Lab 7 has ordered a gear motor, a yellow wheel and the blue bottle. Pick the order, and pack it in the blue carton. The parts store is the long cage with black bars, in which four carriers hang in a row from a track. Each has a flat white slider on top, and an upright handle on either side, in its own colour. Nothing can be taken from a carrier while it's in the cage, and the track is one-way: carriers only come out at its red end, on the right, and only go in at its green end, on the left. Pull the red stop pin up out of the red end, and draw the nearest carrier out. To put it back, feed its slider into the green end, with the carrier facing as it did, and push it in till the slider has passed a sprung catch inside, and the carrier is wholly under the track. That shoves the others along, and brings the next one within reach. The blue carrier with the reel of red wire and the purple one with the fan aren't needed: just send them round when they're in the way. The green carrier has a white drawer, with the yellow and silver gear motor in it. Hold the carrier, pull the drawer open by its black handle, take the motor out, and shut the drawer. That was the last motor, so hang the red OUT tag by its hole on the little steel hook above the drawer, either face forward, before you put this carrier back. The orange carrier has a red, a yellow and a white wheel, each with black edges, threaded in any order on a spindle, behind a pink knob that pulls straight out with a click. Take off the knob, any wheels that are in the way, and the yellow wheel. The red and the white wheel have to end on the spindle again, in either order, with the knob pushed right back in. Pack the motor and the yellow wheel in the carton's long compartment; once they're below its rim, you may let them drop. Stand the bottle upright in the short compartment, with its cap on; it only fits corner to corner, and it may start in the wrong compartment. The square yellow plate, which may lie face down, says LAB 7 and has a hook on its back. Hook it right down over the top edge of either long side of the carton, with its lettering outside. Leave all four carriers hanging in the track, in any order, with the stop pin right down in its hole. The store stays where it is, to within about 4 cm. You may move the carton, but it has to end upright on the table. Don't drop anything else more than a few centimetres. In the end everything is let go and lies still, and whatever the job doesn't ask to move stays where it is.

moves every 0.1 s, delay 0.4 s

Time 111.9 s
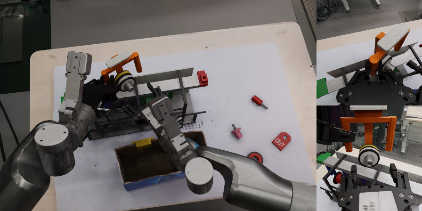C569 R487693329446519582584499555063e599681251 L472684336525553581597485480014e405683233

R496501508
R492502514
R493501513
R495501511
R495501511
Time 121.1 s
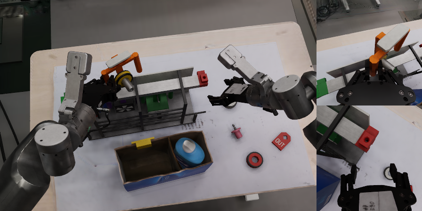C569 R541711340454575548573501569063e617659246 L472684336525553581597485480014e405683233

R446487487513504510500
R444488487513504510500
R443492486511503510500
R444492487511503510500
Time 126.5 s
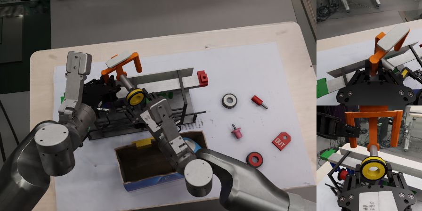C569 R488694324444527579582502557048e597689244 L472684336525553581597486480014e405683233

R498502477482491497490
R499503477482491497490
R498504477481490497490
R498505479481491496490
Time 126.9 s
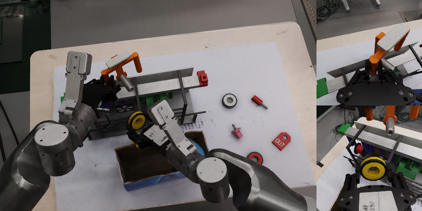C569 R488699310436552557573516567048e600687243 L472684336525553581597486480014e405683233

R497504479482491496490
R497505478481490496490e502475526
R498505483485492497490e506471523
R502505492490495496490
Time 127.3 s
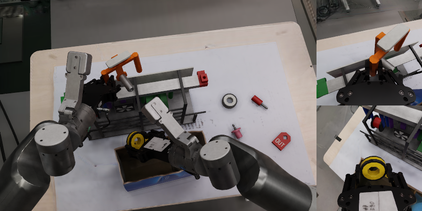C569 R487703298434569529564532569048e599684249 L472684336525553581597486480014e405683233

R501503495495498498490
hold
hold
hold
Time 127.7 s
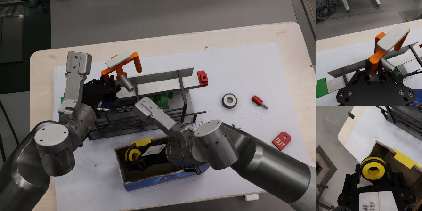C569 R487704290435576504558545568048e598678256 L472684336525553581597486480014e405683233

hold
R501513500
R501525500
R500531498e503504493
R499530498e505499496
R502531500
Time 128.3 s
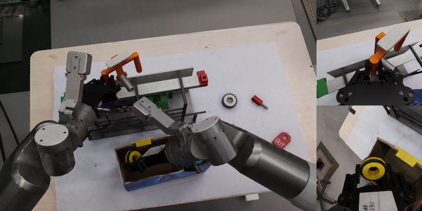C569 R487706291436577505558544568048e598677256 L472684336525553581597486480014e405683233

R501531499
R500519498
R500507497e502495502
R499500499500500500514e503493504
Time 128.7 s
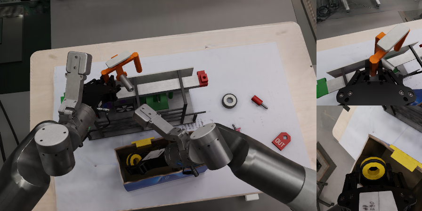C569 R487718291436576504558545568048e599679254 L472684336525553581597486480014e405683233

R501500501500500499514
R500499500500499500511
hold
hold
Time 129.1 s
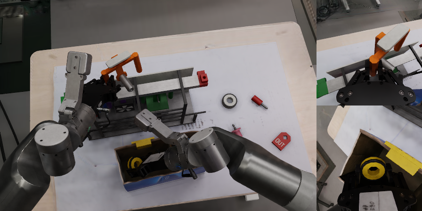C569 R487723290436577504558545568048e599680253 L472684336525553581597486480014e405683233

hold
hold
hold
hold
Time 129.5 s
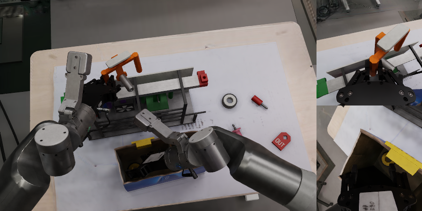C569 R487723290436577503558545568060e600678253 L472684336525553581597486480014e405683233

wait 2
R500489500
R500477500
R502458504
R506447507503501500500e509468517
R523461521508501498500e519466507
R540481531512500495500
R548494534511502494500
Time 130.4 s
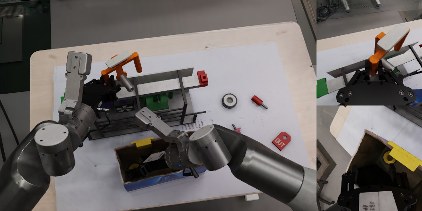C569 R487715289436577501558546567060e601675255 L472684336525553581597486480014e405683233

R547495534511502496500
R548498533511502496500e523478482
R549499533510502495500e522474483
R550499534510502494500
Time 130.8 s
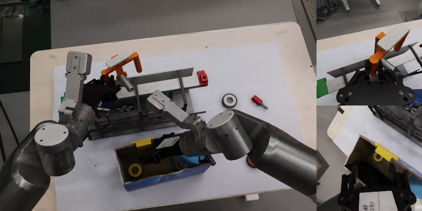C569 R500704300440579513560534573060e608665255 L472684336525553581597486480014e405683233

R549500533509502494500
R547506532507502493500
R547509533506502492500
R544516532503501491500
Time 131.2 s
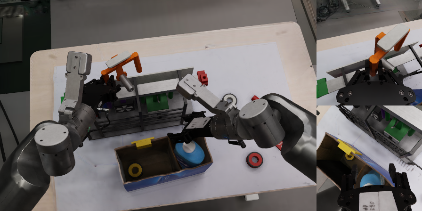C569 R519703315445579527563518576060e616658249 L472684336525553581597486480014e405683233

R543520531501501490500
R537528529496502489500
R532535527493502487500
R524542523489501486500
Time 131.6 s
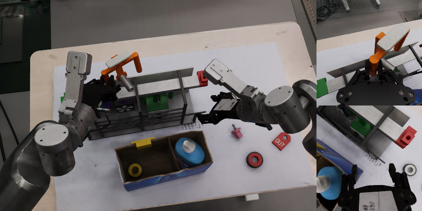C569 R538708329455582535565503576060e618654247 L472684336525553581597486480014e405683233

R520547520485502486500
R517549519484502485500
R516549519484502485500
R512538515487501488500
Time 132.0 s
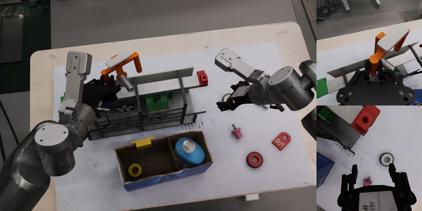C569 R553722340473592527566497575060e611653256 L472684336525553581597486480014e405683233

R510528512491501490500
R505514507496501495500
R500504503
hold
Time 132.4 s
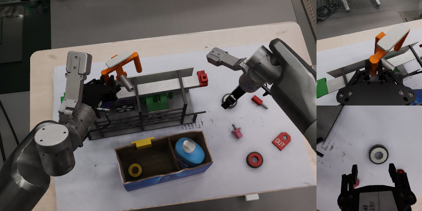C569 R559742346493600506568501574060e595653271 L472684336525553581597486480014e405683233

hold
R498500500
hold
hold
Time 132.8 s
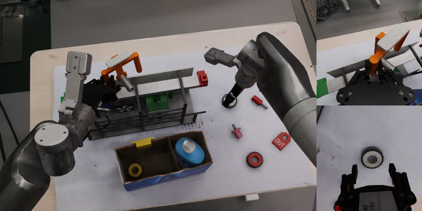C569 R561745348498600503569500573060e585654275 L472684336525553581597486480014e405683233

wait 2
R499508500
R499514500
R500516499
R500512499
R500510500
R500509500
R500506500
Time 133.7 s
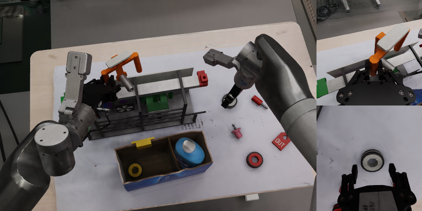C569 R561749348497600503568500573060e584655276 L472684336525553581597486480014e405683233

R500505500
R500507500
R500508500
R500505499
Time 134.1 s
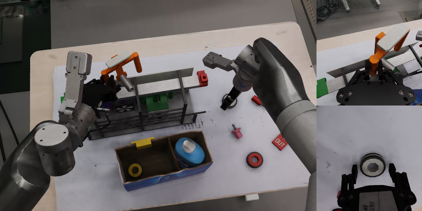C569 R561752348497600503568500573060e582657276 L472684336525553581597486480014e405683233

R499502500
hold
R500501500500500500460
R500501499500500500460
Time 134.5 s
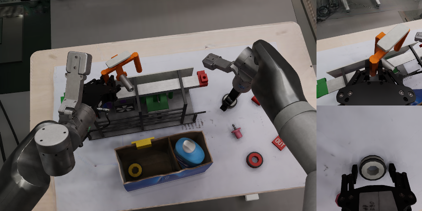C569 R561754348497600503568500573060e581658276 L472684336525553581597486480014e405683233

R500501499500500500460
R500501499500500500460
R500501499500501500460
hold
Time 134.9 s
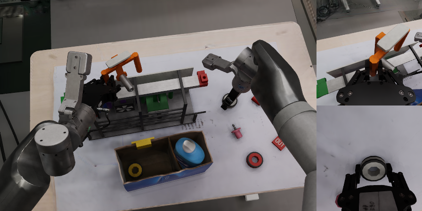C569 R561754348497600503568500573048e581658276 L472684336525553581597486480014e405683233

hold
hold
hold
hold
